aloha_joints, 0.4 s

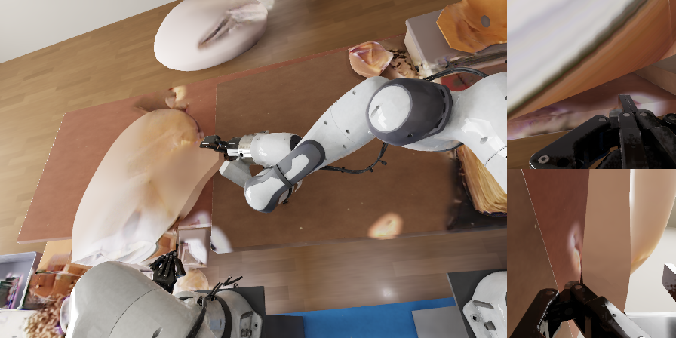R joints 14 89 47 -85 -29 214 43, 500 361 115, 36 88 -32, 4 33 94, 71. L joints -32 -82 151 -131 -25 130 -16, 223 530 4, 97 -26 0, -26 -97 -1, 0. Camera -3 -2 856, 46 25 -85, -3 -95 -30
[-0.561, -1.424, 2.628, -2.291, -0.444, 2.273, -0.279, 0.00, 0.247, 1.548, 0.822, -1.484, -0.500, 3.736, 0.756, 0.81]

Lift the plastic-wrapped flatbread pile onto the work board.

[-0.582, -1.349, 2.675, -2.192, -0.324, 2.075, -0.349, 0.00, 0.246, 1.540, 0.830, -1.489, -0.505, 3.743, 0.756, 0.32]
